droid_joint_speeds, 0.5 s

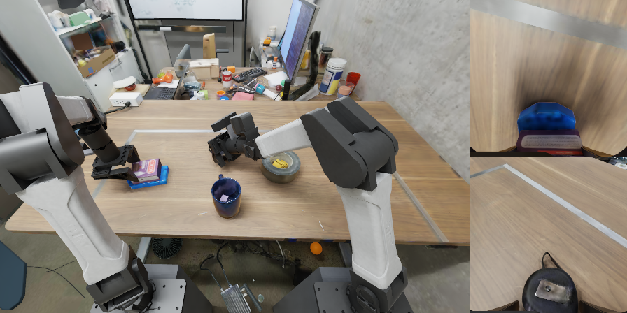R joints 34 124 76 14 -12 -7, 438 86 20, 55 62 -55, 74 -67 -1, 74. L joints 27 115 85 -62 3 -74, 339 369 44, -1 -6 -100, 98 20 -2, 64. Camera -61 26 545, 69 2 -73, 2 -100 -1

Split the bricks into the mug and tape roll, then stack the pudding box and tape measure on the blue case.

[0.00, 0.00, 0.00, -0.01, 0.00, 0.00, 0.03, 0.00, -0.01, 0.00, 0.00, 0.00, 0.00, 0.62]
